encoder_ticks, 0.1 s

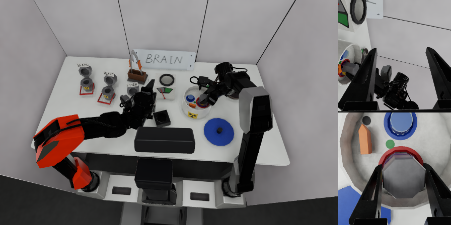R joints 11 119 -95 49 22 -54, 391 -199 108, 16 46 -87, 95 -31 0, 48. L joints -57 97 -63 -16 43 -111, 316 39 274, 95 -19 -25, 27 7 96, 62. Camera -125 -22 899, 48 0 -88, 3 -100 2
2170,3402,971,2602,2301,1431,48,1401,3151,1326,1871,2543,789,62

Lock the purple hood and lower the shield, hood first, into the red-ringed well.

2170,3403,986,2587,2301,1431,5,1401,3151,1326,1871,2543,789,62
